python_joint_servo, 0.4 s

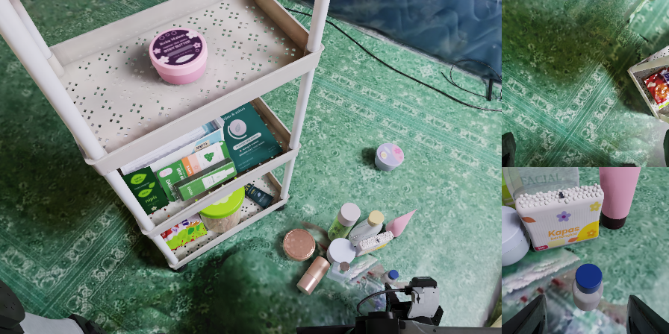R joints -100 137 24 6 -60 -110, 121 -380 82, 87 0 -49, 1 -100 2, 53. L joints 41 90 110 -89 18 36, 269 395 489, 46 -1 -89, 2 -100 2, 98. Camera -35 -34 945, 49 -2 -87, -4 -100 0
right.servo_j([-1.738, 2.382, 0.420, 0.110, -1.039, -1.915])
right.gripper.move(0.053)
left.servo_j([0.715, 1.572, 1.916, -1.554, 0.313, 0.636])
left.gripper.move(0.098)

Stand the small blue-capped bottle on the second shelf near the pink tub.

right.servo_j([-1.648, 2.499, 0.407, 0.354, -1.068, -1.736])
right.gripper.move(0.052)
